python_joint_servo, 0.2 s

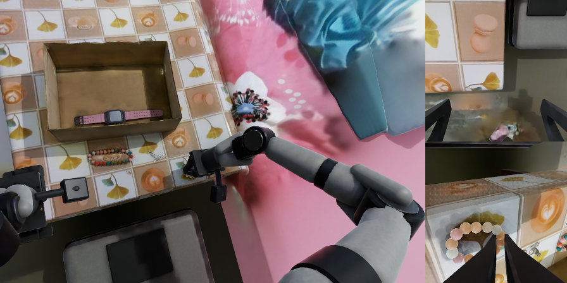R joints -37 67 -65 -104 -73 -45 -9, 306 -171 23, -2 49 -87, 0 87 49, 8. L joints -54 73 -76 -142 -5 58 -59, 288 176 131, -5 -1 -100, -100 -1 5, 90. Camera 213 5 798, 19 -32 -93, -26 -93 27
right.servo_j([-0.653, 1.174, -1.141, -1.817, -1.271, -0.778, -0.150])
right.gripper.move(0.008)
left.servo_j([-0.945, 1.268, -1.318, -2.473, -0.096, 1.017, -1.022])
left.gripper.move(0.090)

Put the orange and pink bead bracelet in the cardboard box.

right.servo_j([-0.682, 1.179, -1.134, -1.817, -1.247, -0.799, -0.160])
right.gripper.move(0.003)
left.gripper.move(0.089)
